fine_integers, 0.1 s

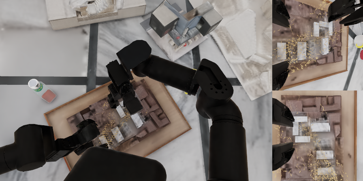R 368 -8 155, -13 -7 -99, -48 88 0, 42. L 232 75 121, 29 -53 -80, -88 -48 1, 82. Camera 146 -4 1020, 30 -7 -95, -2 -100 7
36820,-848,15454,7481,-29071,532,4169,23246,7480,12117,23291,-13743,7744,8240

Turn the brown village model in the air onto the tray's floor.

37018,-822,15843,7506,-29091,480,4202,23395,7634,12493,23280,-13762,7844,8240
